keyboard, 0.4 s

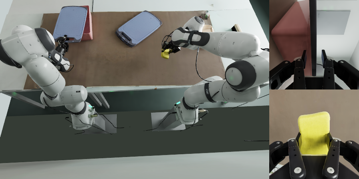R 249 939 675, -37 93 4, 92 37 -11, 51. L -538 941 807, 21 0 98, 0 -100 0, 36. Camera 1041, 1 93 36, 100 -1 0

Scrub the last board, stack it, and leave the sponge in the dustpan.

R> x40 L> d1 r1 s1 l1 x36
